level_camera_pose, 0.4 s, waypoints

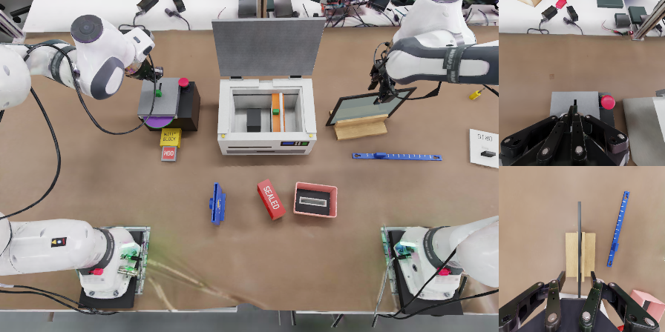R 408 751 507, 1 100 -4, 15 -4 -99, 55. L -355 743 580, 1 93 36, 100 -1 -1, 1. Camera 938, -2 95 32, 100 2 0
R602688377501600496515496401055 L411686395501593536600499499001

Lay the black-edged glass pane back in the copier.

R602688376500600497514497401055 L411686395501594535600500499000
